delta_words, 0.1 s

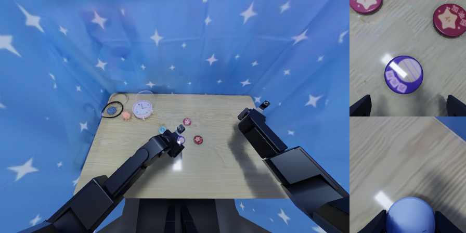R 422 558 304, 43 82 39, 66 1 -75, 43. L 14 555 173, 44 82 37, 66 -1 -75, 69. Base. Camera 613, 1 87 50, 100 -1 0

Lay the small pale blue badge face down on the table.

R right 3 down 2 tipaway 0 close 43 L right 2 down 3 away 2 tipaway 0 open 1 B500500500
